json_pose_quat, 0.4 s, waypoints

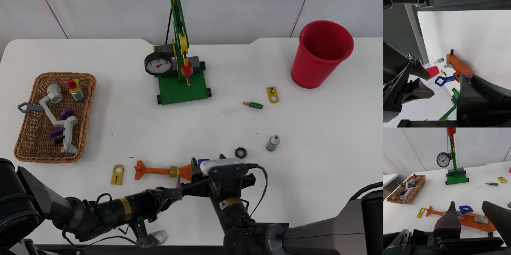R 221 -56 176, 85 26 -46, 18 -96 -21, 62. L 160 24 106, 34 -77 -54, -5 56 -83, 14. Camera -8 -24 853, 43 1 -90, -1 -100 -2
{"right": {"position": [0.221, -0.056, 0.176], "rotation": [0.138, -0.854, -0.022, -0.501], "gripper": 0.062}, "left": {"position": [0.160, 0.024, 0.106], "rotation": [0.144, -0.102, 0.872, -0.457], "gripper": 0.014}}

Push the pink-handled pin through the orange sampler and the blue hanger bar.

{"right": {"position": [0.231, -0.061, 0.162], "rotation": [0.232, -0.791, -0.272, -0.496]}, "left": {"position": [0.131, 0.009, 0.096], "rotation": [0.143, -0.025, 0.891, -0.429], "gripper": 0.000}}
